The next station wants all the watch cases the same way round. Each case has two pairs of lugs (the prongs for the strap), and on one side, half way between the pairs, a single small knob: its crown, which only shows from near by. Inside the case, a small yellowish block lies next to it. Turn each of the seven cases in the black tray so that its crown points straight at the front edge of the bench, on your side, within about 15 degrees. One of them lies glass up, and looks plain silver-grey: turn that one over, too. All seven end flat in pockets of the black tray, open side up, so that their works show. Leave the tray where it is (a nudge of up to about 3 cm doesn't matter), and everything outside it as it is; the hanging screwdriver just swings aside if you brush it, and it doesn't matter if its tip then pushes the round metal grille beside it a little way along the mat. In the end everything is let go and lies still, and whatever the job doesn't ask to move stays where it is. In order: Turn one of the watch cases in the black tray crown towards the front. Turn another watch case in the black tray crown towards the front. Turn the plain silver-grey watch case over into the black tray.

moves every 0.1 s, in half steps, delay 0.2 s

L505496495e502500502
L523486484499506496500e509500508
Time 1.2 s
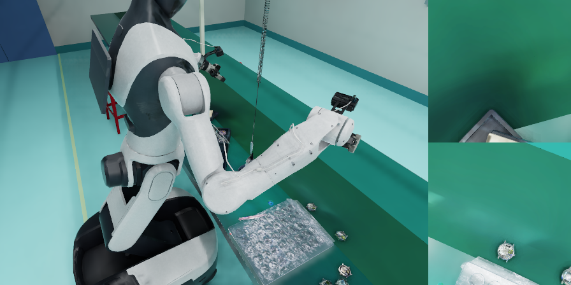C539 R603634425549560563579501438121e505633363 L512659594580558518522499402120e407651538

L547470466498512491500e517498517
L569454448498518487500e525496527
L583440428497524485500e534494533
L592430410497530483500e543492541
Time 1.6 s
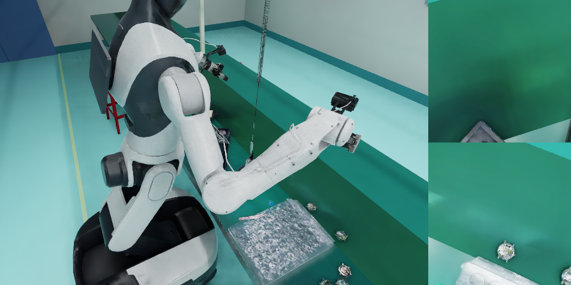C539 R603634425549560563579501438121e505633363 L518656590582555513517497401120e410651540

L595422394497534483500e548486548
L593420375497536485500e553480553
L583420361496540487500e557474555
L571424351498542491500e560468560
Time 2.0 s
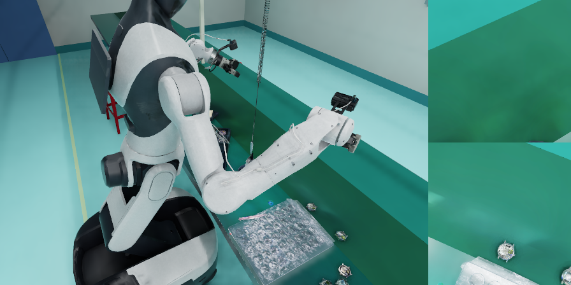C539 R603634425549560563579501438121e505633363 L536642570589545493495493400120e418649548

L555434350499542496500e560460562
L537446346502542498500e560452562
L520466353503540505500e556446561
L504484362506538511500e554438559
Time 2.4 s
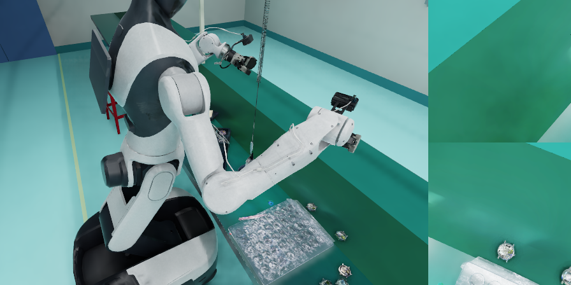C539 R603634425549560563579501438121e505633363 L548628540585540466466491406120e429642560

L492504382509534516500e550432558
L482522403510530520500e543426555
L473538426512524525500e535422551
L468550451513516527500e528420548
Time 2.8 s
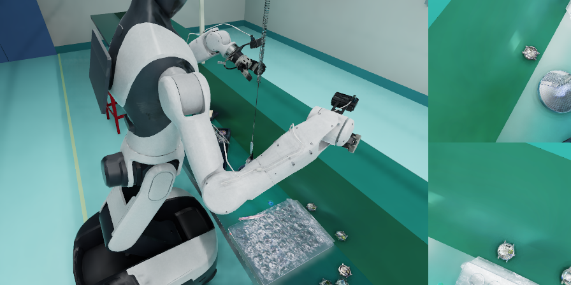C539 R603634425549560563579501438121e505633363 L548626514569548446444489418120e439630571

L464558475515510529500e520418543
L462562499515504529500e513420539
L464562520515498529500e506422534
L464562538514494531500e503424529
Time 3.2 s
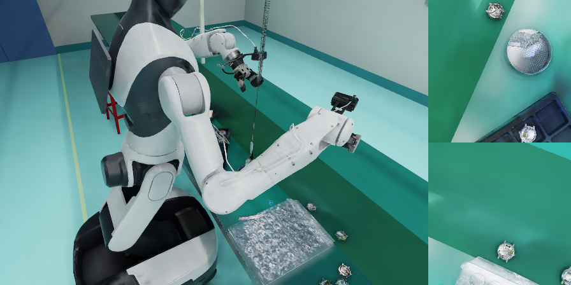C539 R603634425549560563579501438121e505633363 L540636504552564444439482423120e444614580

L466556551515490529500e498428524
L470550560514486525500e492434521
L472542562512484525500e489440516
L474536562510484522500e489446514
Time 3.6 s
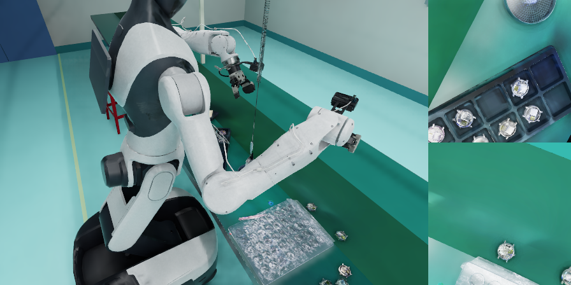C539 R603634425549560563579501438121e505633363 L532647511539579452447476419120e444600586

L477528559509484518500e486454512
L480522553508484514500e486462510
L484516544506486511500e487470506
L488512532504490509500e491478504
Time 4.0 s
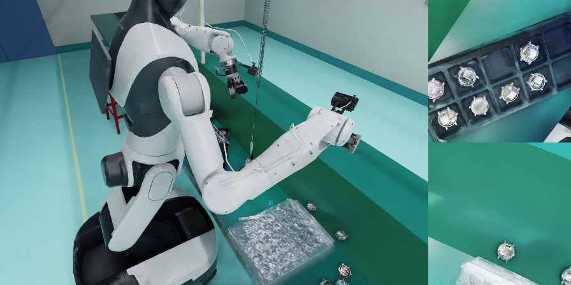C539 R603634425549560563579501438121e505633363 L527654522531586461460474412120e442591588

L494506521503494505500e493488503
L498502512e496494501
L499500504
hold
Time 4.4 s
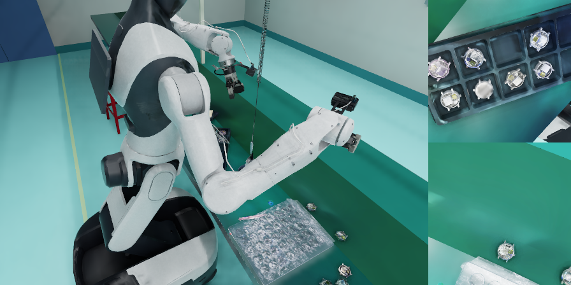C539 R603634425549560563579501438121e505633363 L525656527529589465466475409120e441587589

hold
hold
L484522511505498505460
L465544522510494510460
L454558526512494512460
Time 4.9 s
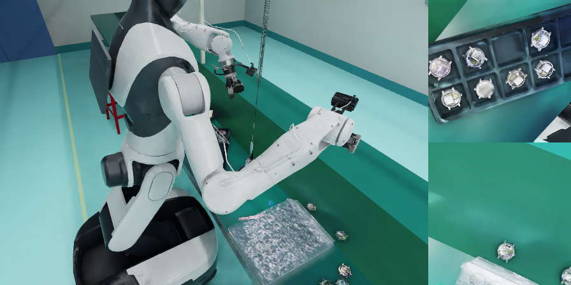C539 R603634425549560563579501438121e505633363 L524657528529589465467475409115e440587589

L453560524508496512460
L453560524508496512466
L471540515505498507480
L471540513505498507494
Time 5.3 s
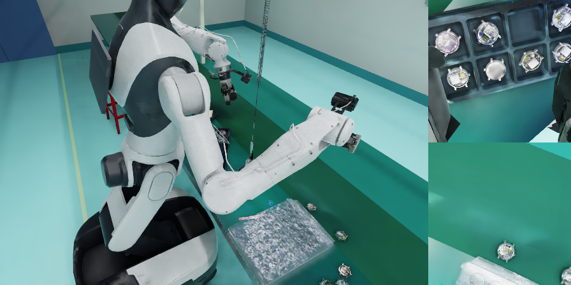C539 R603634425549560563579501438121e505633363 L517667533524593473472480406056e438588590

L466550520507496507500
L453562522508496510500
L469540513505498507500
L471540511505498507500
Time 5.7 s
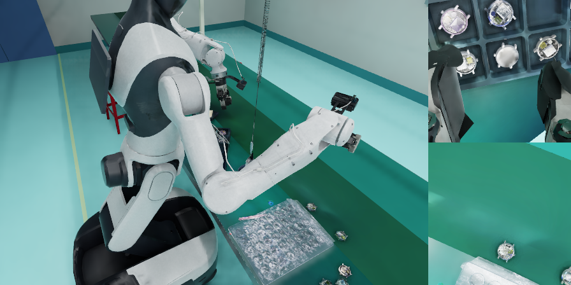C539 R603634425549560563579501438121e505633363 L510676537520596478475483405044e436590590

L468552518507496507500
L457566522508496510500
L473542515505498507500
L475542514505498507500
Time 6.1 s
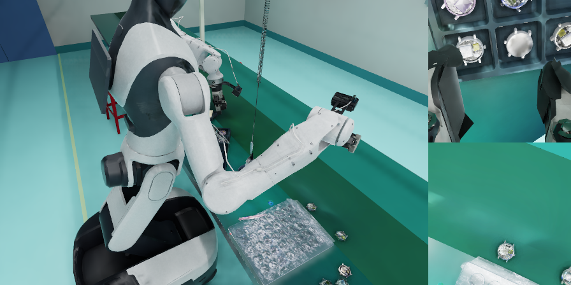C539 R603634425549560563579501438121e505633363 L504685540516597483478487403044e435592590

L472554517509496508500
L460568519510496512500
L474544509505498507500
L480544508505498507500
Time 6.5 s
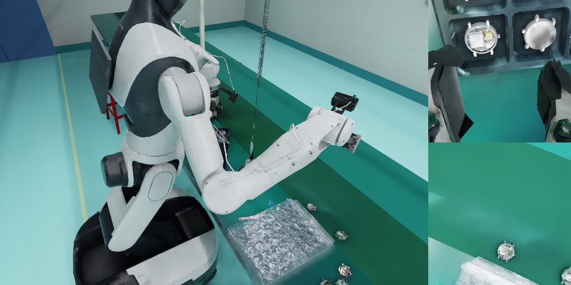C539 R603634425549560563579501438121e505633363 L499694544511599488481491402044e435595589

L484550509505496507500
L478552508505496507500
L482542509505498505500
L485534505505500505500
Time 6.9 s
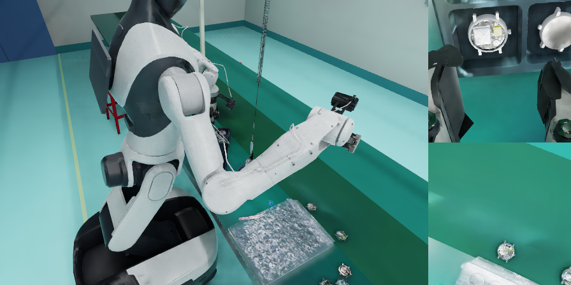C539 R603634425549560563579501438121e505633363 L495705546507599493484494402044e437598588

L491528504505498505500
L494524501505498505500
L496520501503498505500
L496518499503500505500
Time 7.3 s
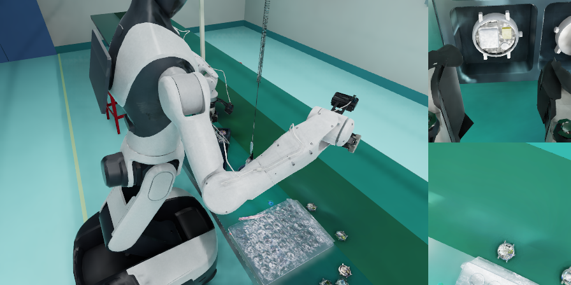C539 R603634425549560563579501438121e505633363 L493709547504600496485497401044e439601587

L496518501503498505500
L494518499503498505500
L494518501503498505500
L496512499
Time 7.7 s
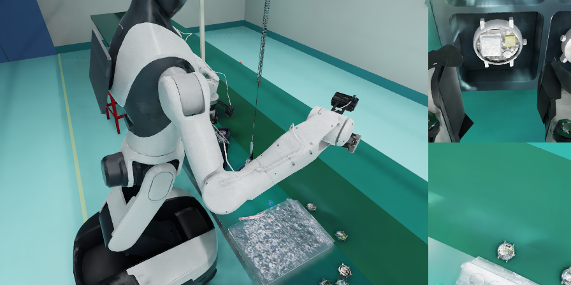C539 R603634425549560563579501438121e505633363 L493713548502600498486499401044e441602586

L496506499
L496502499
L496502497
L496502497
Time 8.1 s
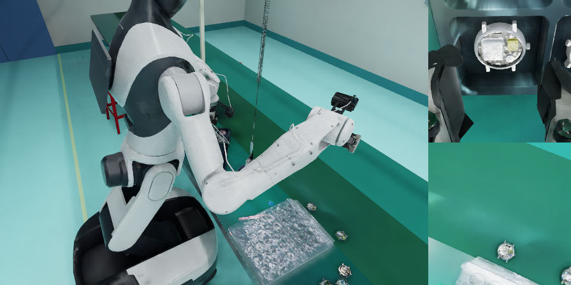C539 R603634425549560563579501438121e505633363 L493714548501600500487500401044e443603585

L496502497
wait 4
L500518502
L501532504500502500500
L499526504
L500518502
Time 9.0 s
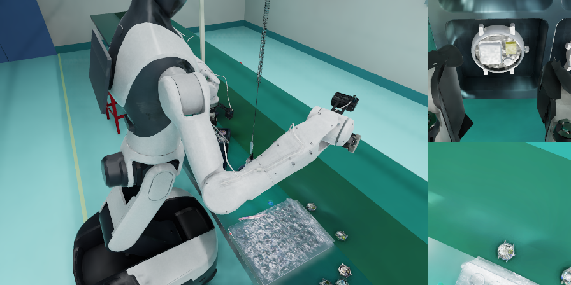C539 R603634425549560563579501438121e505633363 L492716548500600499486499401044e443604585

L502516502
L502514502
L502508502
L502504500502502500486
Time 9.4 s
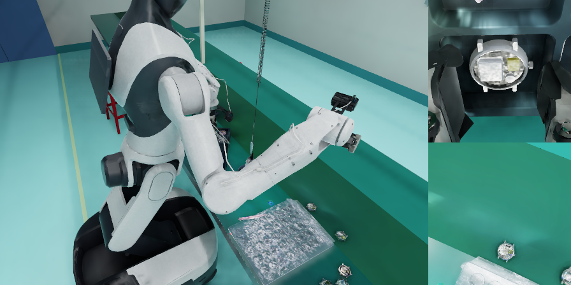C539 R603634425549560563579501438121e505633363 L492720548500600499486499401044e444606584

L502502502502502500486
L502500502500500500491
hold
hold
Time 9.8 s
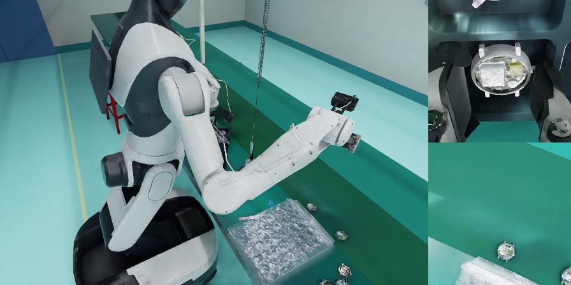C539 R603634425549560563579501438121e505633363 L492721548499600500485500401035e444607583

hold
L502490502500500498506
L502480502
L502474500500516500500
L504474499500532500500
L504484499500554500500
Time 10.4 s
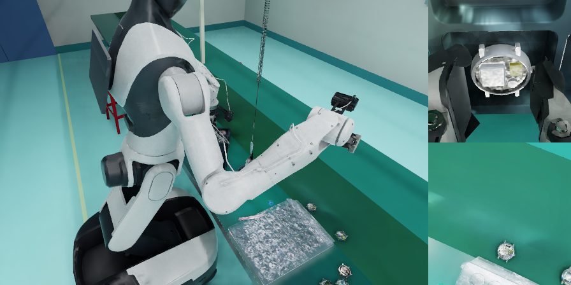C539 R603634425549560563579501438121e505633363 L492718548500600500481500402035e444605584

L500494500500570500500
L500498500500576500500
L500498498500576500500
L502498498500576500500
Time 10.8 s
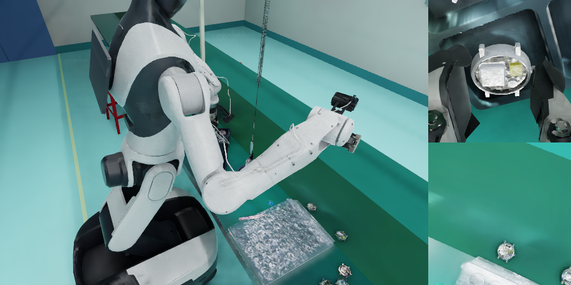C539 R603634425549560563579501438121e505633363 L492717549500600500445499416035e446601585

L500498498500576500500
L500498500500544500500
L500498498500512500500
hold
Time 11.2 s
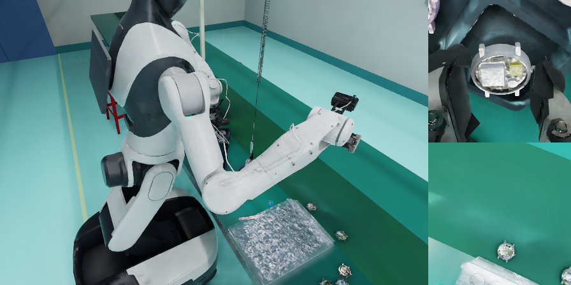C539 R603634425549560563579501438121e505633363 L492717550499600500411499454035e450598584

hold
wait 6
L498506502
L497514504
L497520504
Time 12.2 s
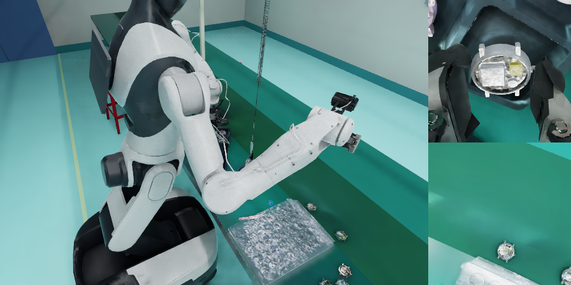C539 R603634425549560563579501438121e505633363 L492717550500600499410500457035e451598584

L495522503
L496518501
L496514501
L498508500500500500514
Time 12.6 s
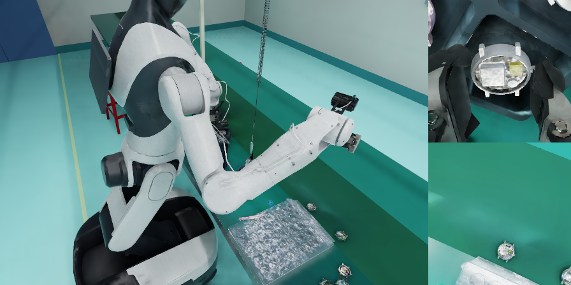C539 R603634425549560563579501438121e505633363 L492720551500600499410500457035e451599583

L498504502502500500509
L498502502502498500505
L498502502
L496504501
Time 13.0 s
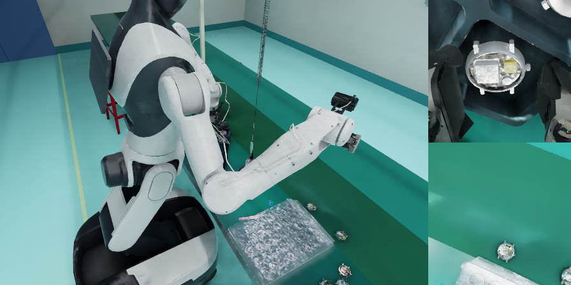C539 R603634425549560563579501438121e505633363 L492720550500600500410500457043e451600583

L496502501
L498490502
L498480500
L509474498500486500500
L519474497498472498500
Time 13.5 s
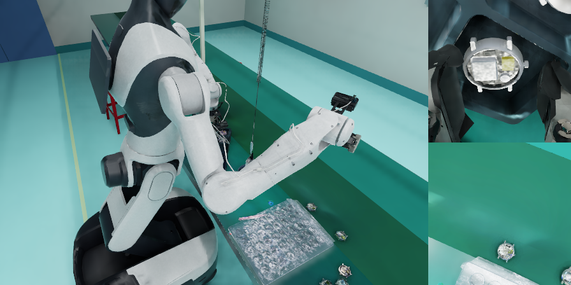C539 R603634425549560563579501438121e505633363 L491719551499600500410499456043e451599583

L535478496498466498500
L543482496500466498500
L550488493500466498500
L544494492500468498500
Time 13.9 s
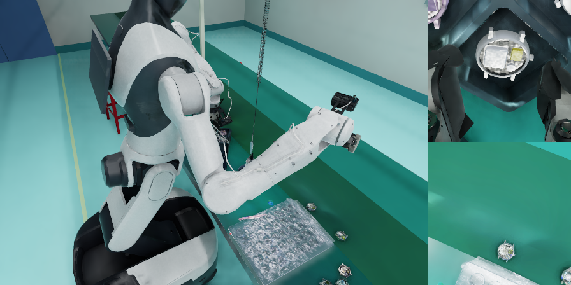C539 R603634425549560563579501438121e505633363 L495716550499600500420499440043e451599583

L531496496500480498500
L525498495500484500500
L523498496500482500500
L525498497500484498500
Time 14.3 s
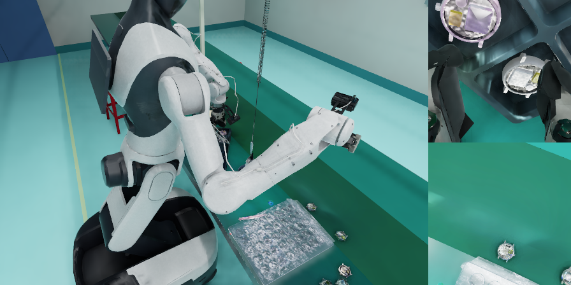C539 R603634425549560563579501438121e505633363 L502715548500600500433500426043e454601581

L519498497500488500500
L515498497500490500500
L517498497500486500500
L517498497500480500500
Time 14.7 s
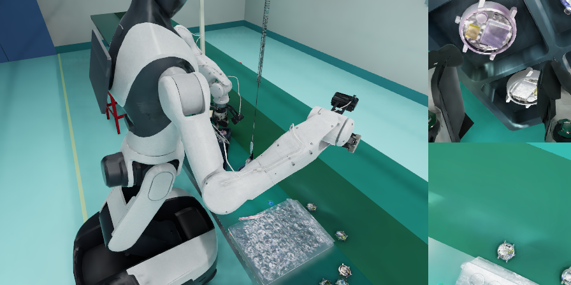C539 R603634425549560563579501438121e505633363 L506715547500600500442500419043e456602580

L519498495500476498500
L511498496500486498500
L505500497
hold
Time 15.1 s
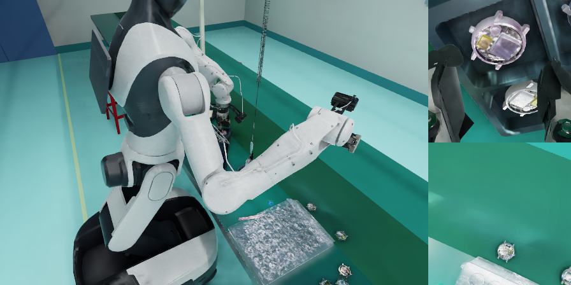C539 R603634425549560563579501438121e505633363 L508715547500600500452500412043e457603579

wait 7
L504514501
L506528501500502502500
L502522500
L500516502
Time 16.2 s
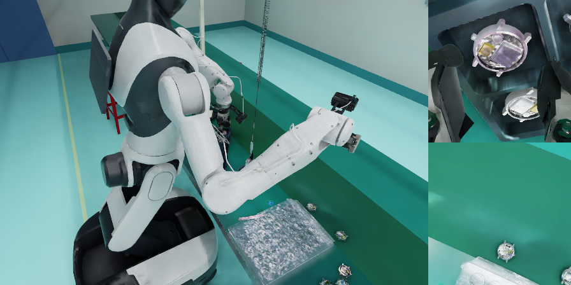C539 R603634425549560563579501438121e505633363 L509716547500600500453500412043e457604578

L498518502
L496516499
L494512501
L496506501500500500487
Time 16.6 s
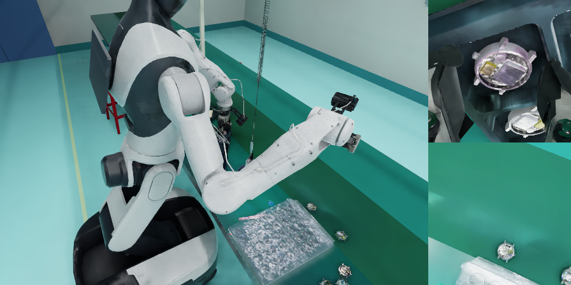C539 R603634425549560563579501438121e505633363 L510720547500600500453500412043e459606577

L496504501500500500487
L498502500500500500491
L496502501
L496502501
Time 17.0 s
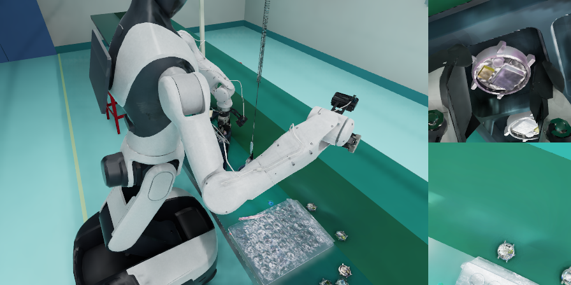C539 R603634425549560563579501438121e505633363 L510720547500600500453500412034e459607576

hold
L498492500500500500507
L498484500
L500476500500516500500
L504474503500532500500
L506482503500566500500
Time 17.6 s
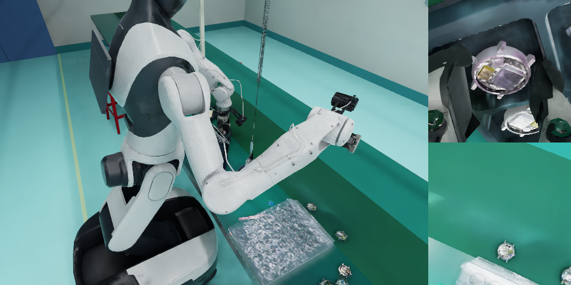C539 R603634425549560563579501438121e505633363 L509719546500600500451499413034e458606577

L506492503500594498500
L504496501500604498500
L500496500502604500500
L502494502502602500500
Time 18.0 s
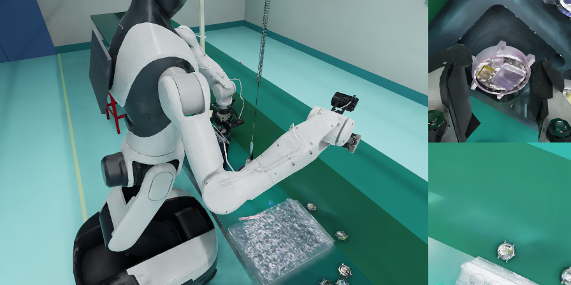C539 R603634425549560563579501438121e505633363 L509717548500600499413500450034e460601577

L502494500500602500500
L502496502502602500500
L500496500502602502500
L500496500502602502500e549448467
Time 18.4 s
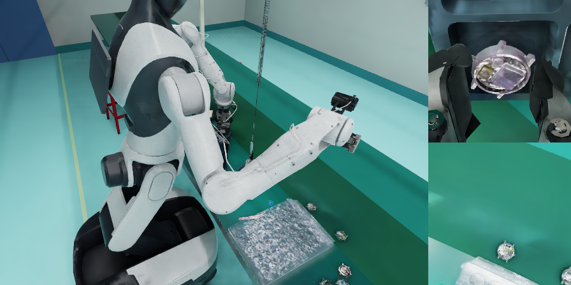C539 R603634425549560563579501438121e505633363 L511717549500600500403501524034e465596575

L503494505502602500500e551444459
L502494511504604499500
L500494508502604500500
L499496506502604500500
